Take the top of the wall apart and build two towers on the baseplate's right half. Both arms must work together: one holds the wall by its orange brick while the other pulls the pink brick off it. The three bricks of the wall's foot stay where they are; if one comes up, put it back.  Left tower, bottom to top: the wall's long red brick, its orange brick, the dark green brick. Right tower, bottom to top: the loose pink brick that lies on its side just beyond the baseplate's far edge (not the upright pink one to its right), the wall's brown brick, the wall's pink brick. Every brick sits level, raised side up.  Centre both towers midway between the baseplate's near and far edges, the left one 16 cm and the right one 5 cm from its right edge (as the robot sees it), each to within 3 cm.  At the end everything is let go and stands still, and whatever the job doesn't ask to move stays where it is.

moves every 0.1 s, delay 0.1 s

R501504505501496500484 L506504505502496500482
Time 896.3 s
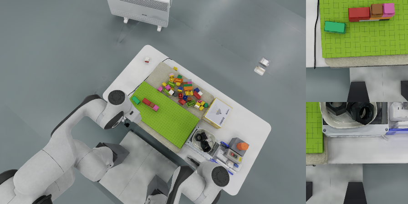C575 R561743226500600497580499440078e491657136 L462741301500600500578500437079e390657210

R501507509503491500484 L511508509504492500484
R502514517505483501500 L520515517506485501500
R503521523506478502507 L527524522508480502505
R503528527507475504500 L531530528508476503500
R503533528507474505500 L533534531508475504500
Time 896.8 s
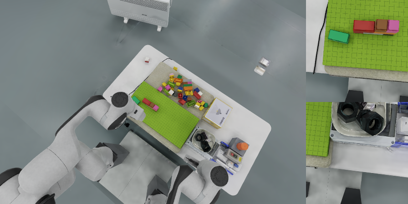C575 R562744232502600504590500457062e494655137 L469743306502600510588503453060e396655214

R503534529507473505500 L533533533508475505500
R503534530507473505500 L534531535508475504500
R503532530507473504500 L535530535509475503500
R504531530507474504500 L536529535509475503500
R505529531507474504500 L536530535509475502500
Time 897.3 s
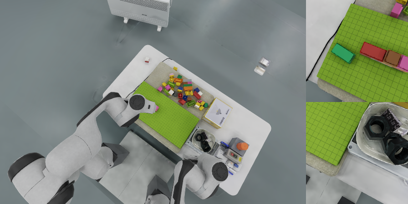C575 R563753240497599513599505487062e504652144 L479752315494598521598510482060e411651225

R506528532507473504500 L537530534508475502500
R507528533507473503500 L537530535508475501500
R508529533507473503500 L538530535508476501500
R509529533507474502500 L538531535508475501500
R509530533506474502500 L537531534508475501500
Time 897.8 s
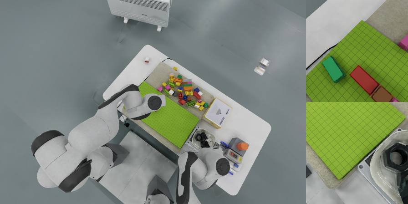C575 R563762251486597522596508526062e515650157 L493762326483593531598511518060e424652246

R509530533506474501500 L537531534508474502500
R509530533506473501500 L538531533508475502500
R510530533507473501500 L539531533509475502500
R510531533507473501500 L540531532509475502500
R510531532506473501500 L539531532510475503500
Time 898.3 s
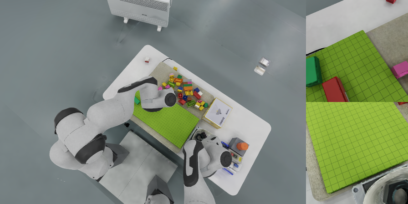C575 R564769260478594526583505555062e520651171 L503770335473590534588508547060e434658264

R509530532506473502500 L538532533510474503500
R508528529505477502500 L536532534511474503500
R507525527504480502500 L536533535511475503500
R506523525502487502500 L531534534509480503500
R505522524501493502500 L526533532507485503500
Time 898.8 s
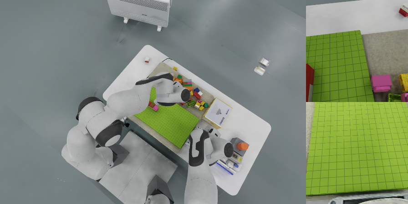C575 R566777269470592525563500578062e523655186 L516779345461585534568502574060e446671278

R503519520500497502500 L517531527505491503500
R503516515 L509527523504495503500
R502512510 L503520517503498503500
R502509506 L499514512503499502500
R501507504 L499507508503499502500
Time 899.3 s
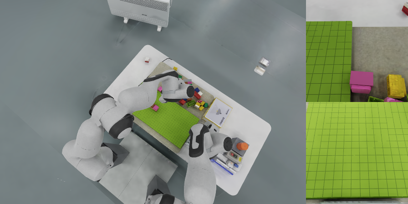C575 R567781275469592523560500580062e524658194 L520789353456584532560500580060e454681285

R501506503 L500504505503500502500
R501506503 L502503504
R501506503 L502503504
R501506503 L501503504
R502505502 L501503504
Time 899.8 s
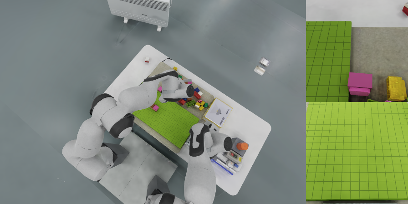C575 R567781275468592524559500580062e525658194 L520789353456584533559500580060e455682286

R502504501 L501504503
R501502501 L501504502
L501503501
R499498500
R499498500
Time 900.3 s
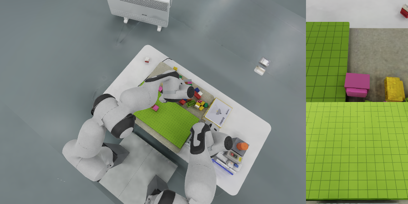C575 R568783276467591523559501581062e525659196 L520790354455582534560499580060e456683286

R499498499
R499498499 L499498500
R499498499
R499498499
R499498499
R499498499
R499498499
R499498499
R499498499
R499498499
R499498499
R499498499
R499498499
R499498499
R499499498
R499500498
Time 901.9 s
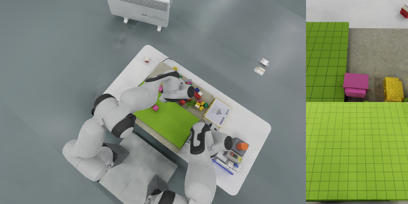C575 R568782276467591524559500581062e525659196 L521790354455582534560499580060e456684286

R499501498
R499501498
R499501498
R499501498
hold
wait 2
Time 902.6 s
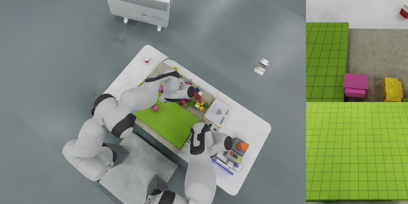C575 R567782276467591524559501581062e525659196 L521790354455582535560499580060e456684286

hold
hold
hold
hold
hold
hold
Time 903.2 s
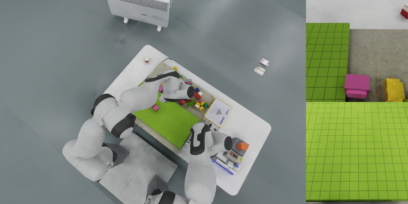C575 R567782275467591524559501581062e525659196 L520790354454582534560499580060e456683286

hold
L493510505500505500500
L486519509500510500500
L482526513500509500500
L481530514500506500500
L485526514500503500500
L492524513
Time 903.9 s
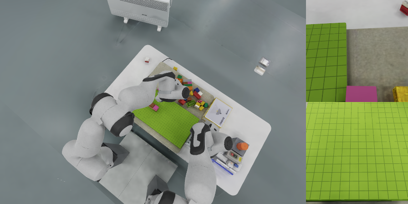C575 R567782275467591524559501581062e525659196 L514796357456582537565500576060e454683287

L498520511
L502518509
L504514507
L506512506
L506510506
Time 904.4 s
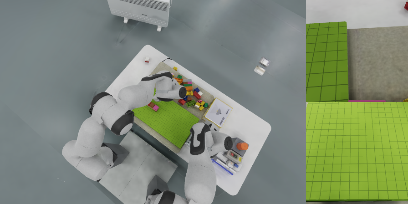C575 R567782275467591524559501581062e525659196 L511800358456582537565501576060e454684289

L506509506
L506509506501502499491
L506509506501502499491
L506508506501501499460
L505507505501500499460
L504504504501499500464
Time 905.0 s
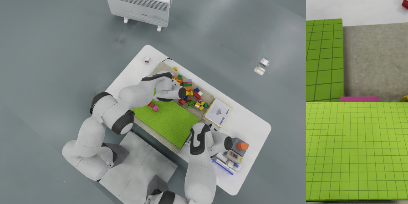C575 R567782275467591524559500581062e525659196 L512801359457582538567500575034e454685289

L504503503501499500469
L503502502501499500469
L502502501501500500469
L501498500
L501493499
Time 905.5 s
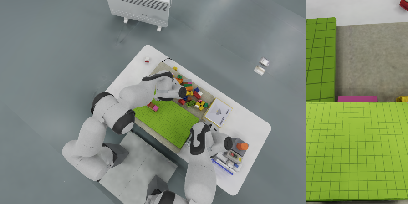C575 R567782275467591524559500580062e525659196 L513801360458582538567500575031e455686289

L500483499
L499474498
L500461495498499498490
L499450491495499495490
L504449477489499490490
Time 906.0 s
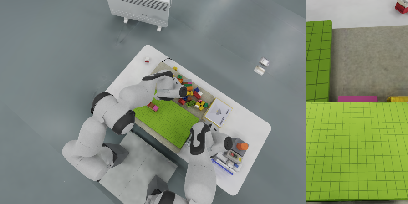C575 R567782275467591524559500581062e525659196 L515798361459582539567498574031e454685289

L507453465485499485490
L508467453482499482490
L507480447481499480490
L507489443481500480490
L507493443481500480490
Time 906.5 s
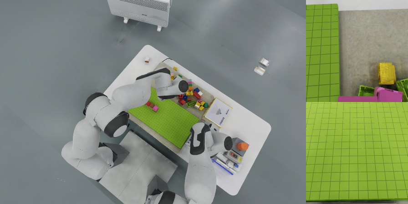C575 R567782275467591524559500581062e525659196 L523788352476594525565496576031e449678286

L508492443481500480490
L508491444482500480490
L508489445482500480490
L507489446483500480490
L507489446483500481490
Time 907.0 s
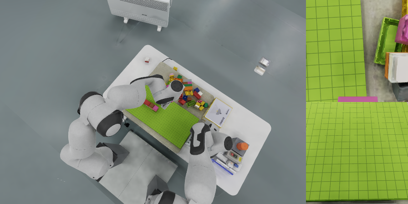C575 R567782275467591524559500581062e525659196 L532790334502600502563497577031e443675287

L507490447484500481490
L507491447484500481490
L508493447484500480490
L510495448483500480490
L512498449483500479490
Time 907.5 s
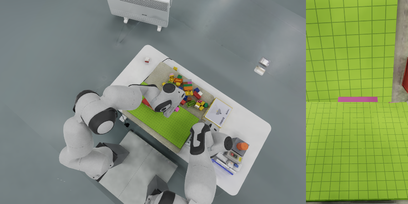C575 R567782275467591524559500581062e525659196 L540788317527595482562497579031e437675289

L513500450483500479490
L515502450482499479490
L515504450482499478490
L516506451482499478490
L516510454482500478490
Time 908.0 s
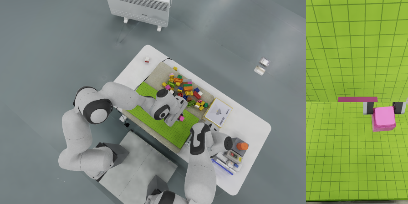C575 R567782275467591524559500581062e525659196 L548789299551578464560498580031e431685301

L514512459483500479490
L511509467485500482490
L508508473489499487490
L506505479493500491490
L505501484496500494490
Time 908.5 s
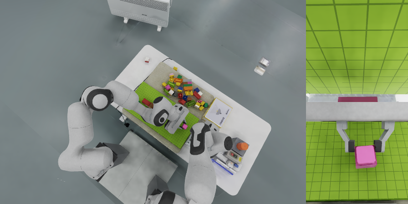C575 R567782275467591524559500581062e525659196 L553796289563562453559500581031e428703312

L504498488498501495490
L503494492500501496490
L503495494501501497490
L502497495
L502499495
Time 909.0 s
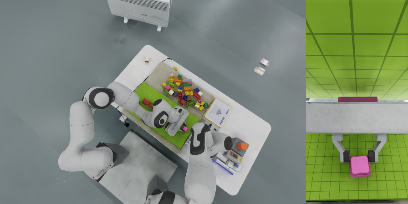C575 R567782275467591524559500581062e525659196 L554799286565558452559501581031e428710314

L502501495
L501502495
L501502496
L500500496
L500498497
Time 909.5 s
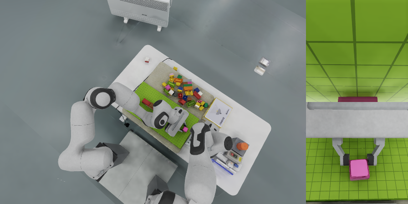C575 R567782275467591524559500581062e525659196 L554801285565558452559501581031e428711314

L500496497
L500495498
L500494498
L500494497
L500494497
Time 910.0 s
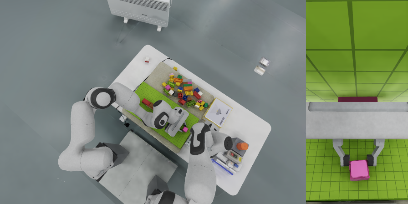C575 R567782275467591524559500581062e525659196 L554801285566558452559500581031e428712314

L500495497
L499495497
L498497498
L497498499
L497499499
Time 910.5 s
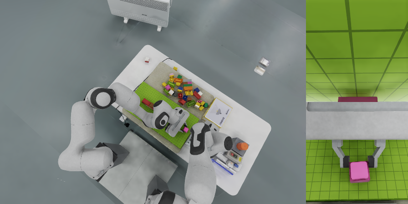C575 R567782275467591524559500581062e525659196 L555800285566557452559499580031e429712314

L496499499
L496499499
L497499500
L497499500
L497499501
L497499501
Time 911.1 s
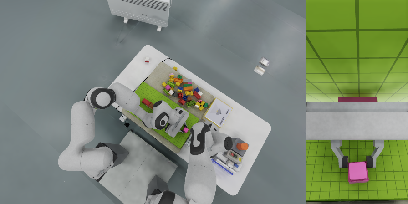C575 R567782275467591524559500581062e525659196 L555800284566557451559499580031e429711314

L498499501
L498500501
hold
hold
hold
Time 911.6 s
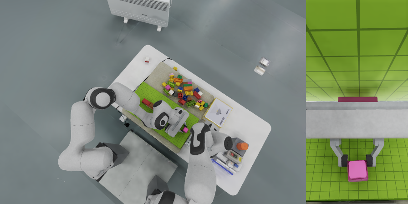C575 R567782275467591524559500581062e525659196 L554800284566558452560499580031e429710314

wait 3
L500504501499501500490
L500506501499502499490
L500508501
L501508501
L502507500
L503505500498500498490
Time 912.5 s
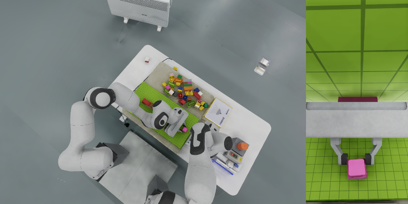C575 R567782275467591524559500581062e525659196 L553801285565558452560499580031e428710314

L504505499498499498490
L504504500498502498490
L504503500498505498490
L505503500498502498490
L505503501498498498490
L506503501498499498490
L507503501498502498490
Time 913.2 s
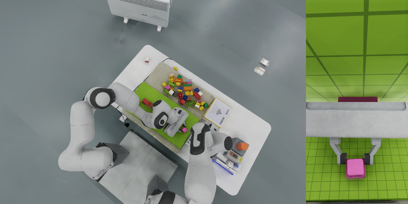C575 R567782275467591524559500581062e525659196 L553801284565558451561499579031e428711314

L506503501498501498490
L506503501
L506503501
L506503501
L506503501
L506503501
L506503501
L506503501
L505503501
L504503500
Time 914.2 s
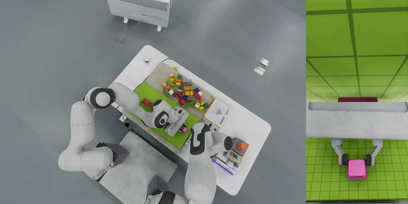C575 R567782275467591524559500581062e525659196 L553802285565557449562500579031e428712314

L503503500
L502503500
L501502500
hold
hold
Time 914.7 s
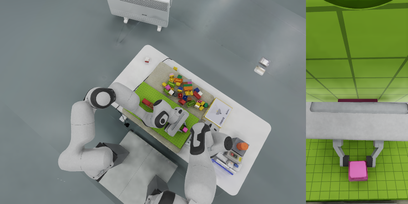C575 R567782275467591524559500581062e525659196 L554802285565556449562500579031e428713315

L500504500501498500490
L499506500
L499509499
L498512499501500500490
L498512499
L497514499
L497516499
L497514499
L497513499
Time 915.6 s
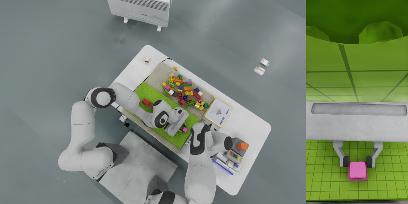C575 R567782275467591524559500581062e525659196 L554803285566555449562499579031e428714315

L497513499
L497513499
L497513499
L497513499
L497513499
L497513499
L497509499
L498505500
L499501500
L500497500
L500497500501499501531
L500496500501499501531
L498492502501499501530
L496487503501499501510
L489480509502499503500
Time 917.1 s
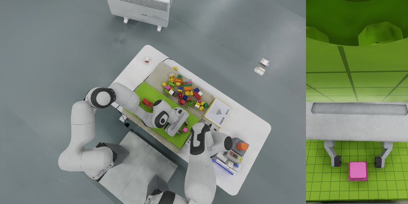C575 R567782275467591524559500581062e525659196 L554803285566555449562499579062e427714315

L482472513503499505500
R490499508 L466467522506499509500
R480499515 L450463529508499513500
R463498528 L437464533510500516500
R450498538 L428467534511500518500
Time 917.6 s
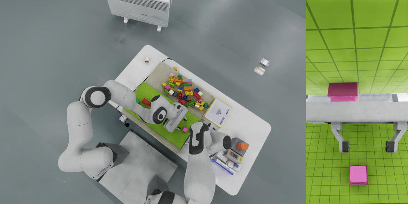C575 R565782277467592523559501580062e524659196 L550795293566557451561498579062e422707314

R442497545 L425472533512499519500
R440497548 L425476531512498520500
R441498549 L426480529512498520500
R444499549 L427484529511498520500
R445500549502500501500 L428488529511498519500
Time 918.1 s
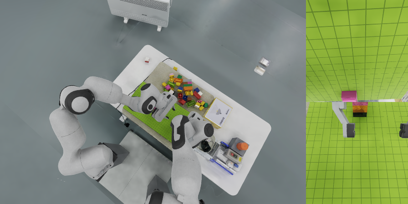C575 R542781292468592522558501581062e519660200 L528786310557570458561497579062e409685304

R446501549 L428491530511497519500
R445501550 L429495530511498518500
R445500550 L429499530511498518500
R444501551 L428502530512499518500
R444502551 L428504532512499519500
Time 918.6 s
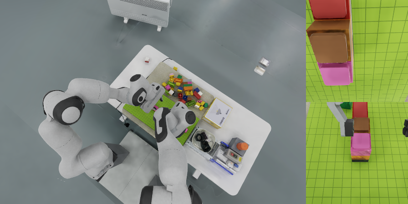C575 R520780308467592523558500582062e513664206 L507783325548581467560498580062e404672292

R452506545 L435508527510500517500
R460510540 L443509522509500515500
R474514531 L459512512507500511500
R484515524 L472515504505500509500
R492513517 L483513497504501507500
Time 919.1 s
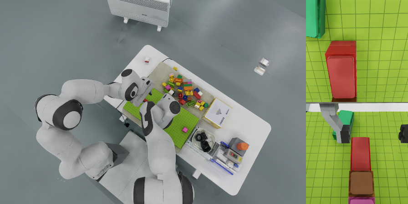C575 R502783321467591523558500581062e508670214 L489786336539588474559498581062e404667287

R496509512 L490512494503501507500
R498504509 L494508493503501506500
R499500507 L495505494503500505500
R499497506 L494504496504499505500
R499496506 L493503497504499504500
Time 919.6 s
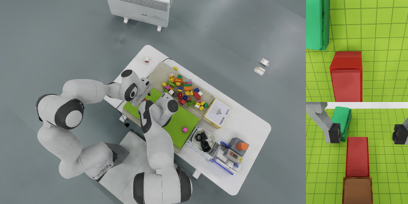C575 R501787323467592523558500581062e507673218 L488789335536589473560499580062e405668287

R499497506 L493503497504499504500
R499497506 L493503497503499504500
R499498505 L493502496503499504500
R499499503 L494501497502499504500
L496499498502499504500
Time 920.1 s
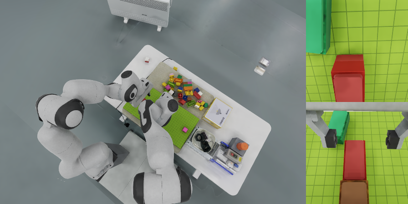C575 R501786324467591524558500581062e507673218 L487790335535590475560499580062e405667287

L497497499501499503500
L498496500
L498497501
hold
hold
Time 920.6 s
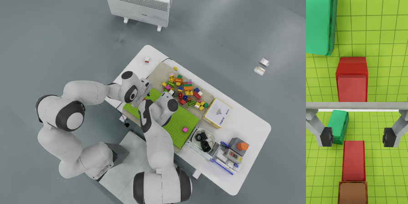C575 R501786325467591524558500581062e507673218 L486789335533592477559499580062e406666286

hold
L501501499
hold
L502501499
L502501499
hold
L502500500
L502500500
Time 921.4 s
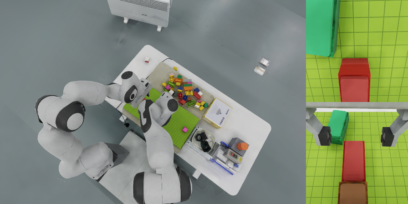C575 R501786325467591524558500581062e507673218 L486789335532592476560500580062e407666286

L502500501
L502500501
L502500501
R495508501 L505510496500499499500
R491517502 L508519492
R489525504 L511527490
R489530507 L513531490
R492527509 L511527493
R495521509 L508521496
R498512508 L504513500
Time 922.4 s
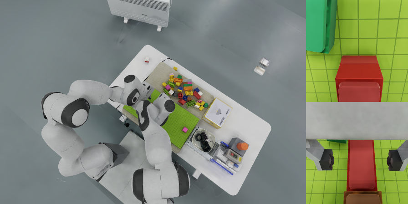C575 R497794325467592522558501581062e506677221 L489797331533591475559501581062e409669290

R500505506 L502506503
R501501505 L501502504503499500500
R501499504 L501501505503499500500
R501499503501500500490 L500500504503500500490
R501499502501500500490 L500500504503500500490
